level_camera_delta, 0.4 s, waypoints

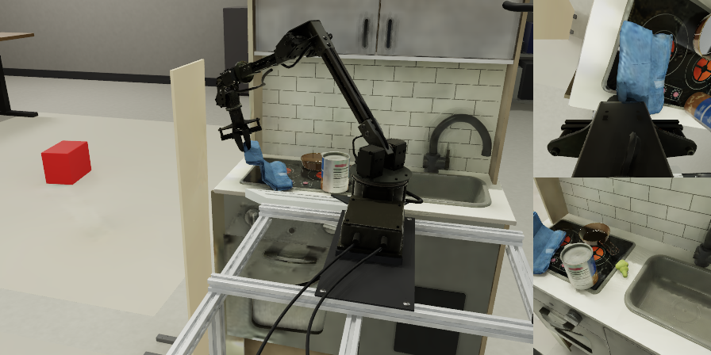R -53 358 1120, 24 97 0, 97 -24 8, 9. Camera 451, 0 37 93, 100 0 0

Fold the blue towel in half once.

R496497502502500501498
